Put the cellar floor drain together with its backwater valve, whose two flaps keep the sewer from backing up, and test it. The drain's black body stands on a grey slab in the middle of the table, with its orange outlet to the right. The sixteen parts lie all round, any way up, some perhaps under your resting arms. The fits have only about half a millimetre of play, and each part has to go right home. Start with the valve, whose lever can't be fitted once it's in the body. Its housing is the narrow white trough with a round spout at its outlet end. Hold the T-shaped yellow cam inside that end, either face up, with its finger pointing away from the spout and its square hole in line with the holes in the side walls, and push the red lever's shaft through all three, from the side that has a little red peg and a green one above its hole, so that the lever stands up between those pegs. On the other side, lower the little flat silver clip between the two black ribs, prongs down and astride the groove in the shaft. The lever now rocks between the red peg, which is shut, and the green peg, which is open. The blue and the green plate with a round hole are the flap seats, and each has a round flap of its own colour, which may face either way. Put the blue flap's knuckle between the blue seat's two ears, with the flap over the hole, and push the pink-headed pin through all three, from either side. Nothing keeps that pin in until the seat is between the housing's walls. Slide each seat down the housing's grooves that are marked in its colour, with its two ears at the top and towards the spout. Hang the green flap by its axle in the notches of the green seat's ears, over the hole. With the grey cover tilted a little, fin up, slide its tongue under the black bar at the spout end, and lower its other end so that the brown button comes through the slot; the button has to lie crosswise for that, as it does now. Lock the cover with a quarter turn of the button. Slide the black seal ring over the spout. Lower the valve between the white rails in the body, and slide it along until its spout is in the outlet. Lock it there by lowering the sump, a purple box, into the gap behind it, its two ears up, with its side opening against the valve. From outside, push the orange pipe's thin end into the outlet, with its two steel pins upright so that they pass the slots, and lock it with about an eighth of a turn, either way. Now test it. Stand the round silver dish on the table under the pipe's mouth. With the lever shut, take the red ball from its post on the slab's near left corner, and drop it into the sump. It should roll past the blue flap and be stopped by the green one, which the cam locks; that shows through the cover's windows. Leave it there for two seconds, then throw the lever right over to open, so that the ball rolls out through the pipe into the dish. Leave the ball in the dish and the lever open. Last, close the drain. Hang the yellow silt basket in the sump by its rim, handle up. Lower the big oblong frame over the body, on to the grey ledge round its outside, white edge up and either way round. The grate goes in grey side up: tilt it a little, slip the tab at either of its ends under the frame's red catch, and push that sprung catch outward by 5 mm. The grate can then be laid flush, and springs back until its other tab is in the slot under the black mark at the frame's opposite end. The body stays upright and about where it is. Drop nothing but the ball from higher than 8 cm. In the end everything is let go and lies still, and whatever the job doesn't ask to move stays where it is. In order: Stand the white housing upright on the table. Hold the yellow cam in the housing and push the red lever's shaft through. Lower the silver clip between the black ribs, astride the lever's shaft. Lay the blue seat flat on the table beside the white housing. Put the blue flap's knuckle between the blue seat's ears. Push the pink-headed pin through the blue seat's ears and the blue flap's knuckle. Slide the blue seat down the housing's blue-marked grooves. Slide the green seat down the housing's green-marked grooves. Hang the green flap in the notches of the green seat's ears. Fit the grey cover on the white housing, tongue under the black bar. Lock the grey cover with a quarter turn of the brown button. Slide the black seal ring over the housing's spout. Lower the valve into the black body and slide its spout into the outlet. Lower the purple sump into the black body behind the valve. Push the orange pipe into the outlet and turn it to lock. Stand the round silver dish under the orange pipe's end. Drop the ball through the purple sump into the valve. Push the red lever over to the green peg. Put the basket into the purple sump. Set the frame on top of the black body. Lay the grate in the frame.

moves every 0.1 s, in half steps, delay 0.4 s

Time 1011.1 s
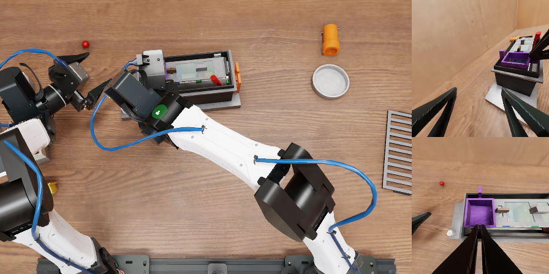C572 R474692345490571570599502512006 L442692354567521571565529430074

R501520506
R501520506
R501518506
R501518506
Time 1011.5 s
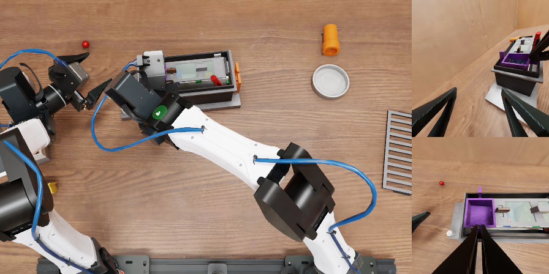C572 R474693345490571570599502512006 L442692354567521571565529430074

R501518504
R501514504
R501506504
R501506504
R500506502498502500519
R500506502498502500519
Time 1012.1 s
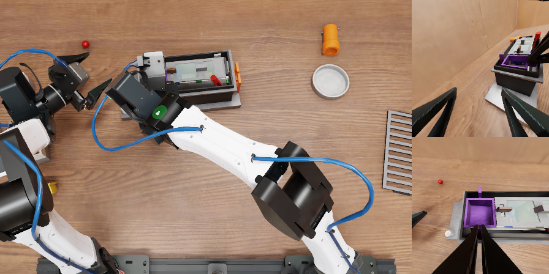C572 R474695345490571569599502513006 L442692354567521571565529430074

R503502504500502500514
R510498508504504497500
R510498508504504497500
R509498506504504497500
R507498507504504497500
